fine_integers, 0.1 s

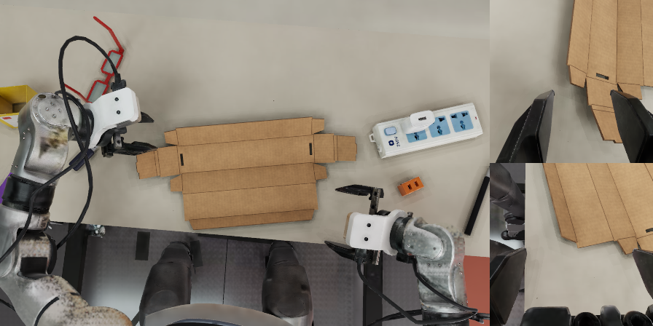R 220 -149 51, 18 73 -66, 97 -2 24, 82. L 306 167 79, 16 -67 -72, -94 -32 9, 43. Camera 132 -12 852, 19 3 -98, 14 -99 0
21956,-14899,5059,-17250,-18759,-10098,8180,30638,16744,7897,20778,-14339,7508,4332

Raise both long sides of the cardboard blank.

21668,-14576,4745,-16941,-19162,-9834,8180,31137,16445,7367,20602,-14464,6710,3570
